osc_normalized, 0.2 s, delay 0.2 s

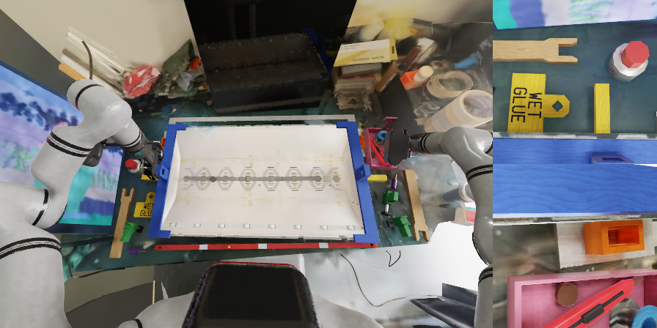R 487 -484 48, 44 -10 -89, 89 -6 45, 20. L 357 320 158, 0 15 -99, 100 0 0, 55. Camera 146 -4 750, 35 6 -94, 2 -100 -6

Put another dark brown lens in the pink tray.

[0.000, 0.000, 0.000, 0.000, 0.000, 0.000, -0.08, 0.000, 0.000, 0.000, 0.000, 0.000, 0.000, -0.70]
